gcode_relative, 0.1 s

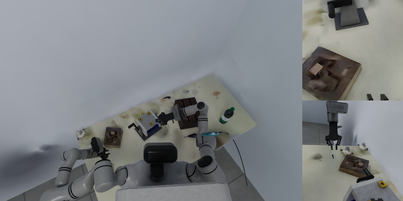R 382 -36 213, 1 83 -55, 96 14 23, 8. L 210 317 89, 28 -42 -86, -90 -42 -8, 20. Camera -146 48 1287, 54 -4 -84, -4 -100 2

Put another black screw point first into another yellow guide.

T1 G91 G1 X2.2 Y5.4 Z-1.4 A2.0 B2.4 C-2.6 S0.0
T2 G91 G1 X-5.7 Y9.1 Z-4.7 A2.1 B0.6 C0.2 S20.2
